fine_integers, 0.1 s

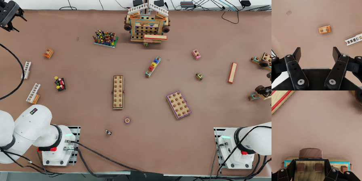R 298 -740 63, 18 3 -98, 34 -94 3, 64. L 582 707 308, 14 -8 -99, -85 50 -16, 70. Camera -49 58 1044, 33 1 -95, 1 -100 -1
29763,-73971,6250,-30798,-5478,-2839,6379,58226,70697,30831,-15107,26565,-2148,6989

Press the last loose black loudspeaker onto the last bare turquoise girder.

28903,-73191,5664,-31056,-5536,-2431,2317,58234,70689,30841,-15104,26564,-2146,7009
